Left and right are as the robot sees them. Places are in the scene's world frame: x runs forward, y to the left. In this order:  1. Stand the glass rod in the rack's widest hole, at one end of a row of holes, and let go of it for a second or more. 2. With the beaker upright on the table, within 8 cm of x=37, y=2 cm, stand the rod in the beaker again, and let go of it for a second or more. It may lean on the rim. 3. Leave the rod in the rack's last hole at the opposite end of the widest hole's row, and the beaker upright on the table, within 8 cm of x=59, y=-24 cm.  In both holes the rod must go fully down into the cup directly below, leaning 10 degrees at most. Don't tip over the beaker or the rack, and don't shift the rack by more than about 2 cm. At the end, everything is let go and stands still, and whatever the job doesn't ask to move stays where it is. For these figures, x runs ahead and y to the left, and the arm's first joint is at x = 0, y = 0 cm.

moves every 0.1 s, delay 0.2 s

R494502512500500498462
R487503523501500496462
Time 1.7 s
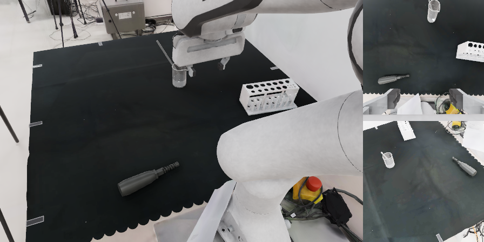C545 R520603408501600499593499538078e560515303

R476507544501499493479
R470508555501499491500
R468508561501500490509
R468507560501500490500
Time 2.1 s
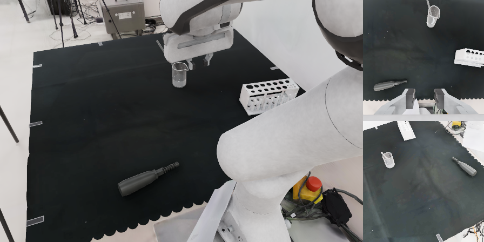C545 R513605420508600500592492539037e554512316

R469505558501499490500
R469506558501499490500
R468507559501500490500
R468507559501500490500
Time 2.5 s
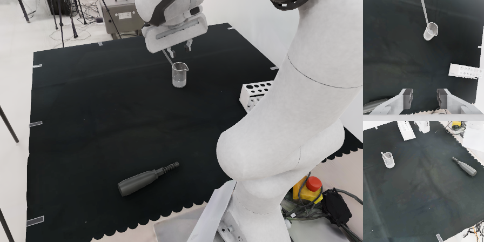C545 R500608445522598502589479540039e541512346

R467506559501499490500
R468506559501499490500
R469506558501500490500
R468507558501500490500
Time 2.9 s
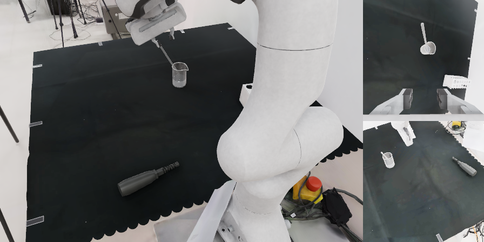C545 R486612469535594505585466540039e529523372

R473512554501500493500
R479517550500500495500
R489516537
R492512525
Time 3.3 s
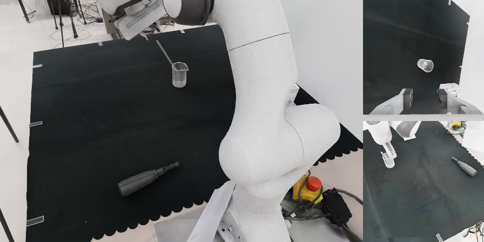C545 R474617492546589507580456540039e516545390

R496503510
R499499503
hold
hold
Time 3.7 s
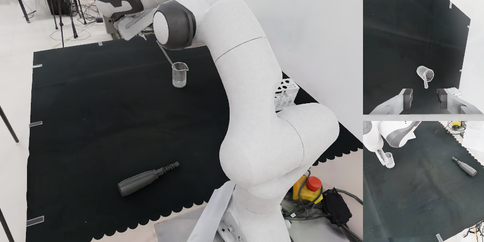C545 R472622501547588506580455540039e511561397

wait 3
R510514499500500501492
R520528499500500501492
R522531500
R515523500501500501505
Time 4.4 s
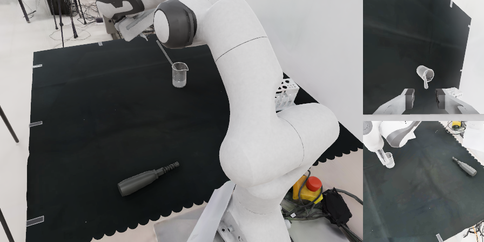C545 R474625500547588506580455540029e512559397

R503508499501500500470
R500502499501500500470
R499498500501500500487
R500499500500499500493
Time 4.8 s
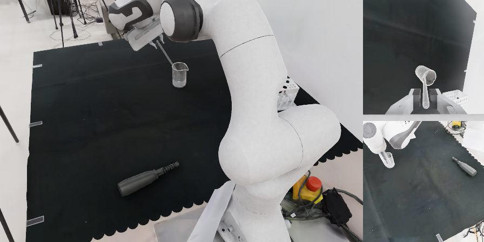C545 R479633500546589506580456540011e515556397

R500500500500499500493
R500500501500500500493
hold
hold
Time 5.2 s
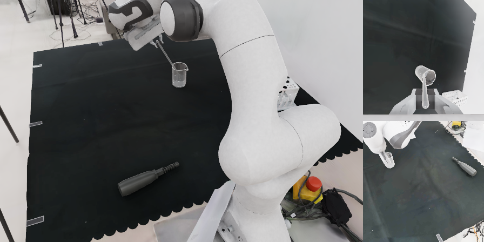C545 R479633500546589506580456540008e515555397

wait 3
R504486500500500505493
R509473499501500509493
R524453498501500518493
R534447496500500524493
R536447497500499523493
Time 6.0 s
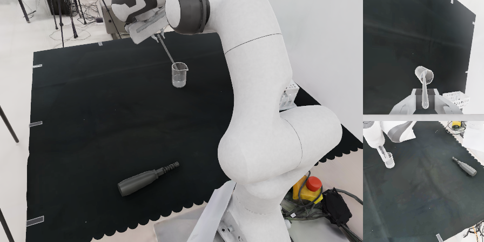C545 R481627501540591507583461540008e518551396

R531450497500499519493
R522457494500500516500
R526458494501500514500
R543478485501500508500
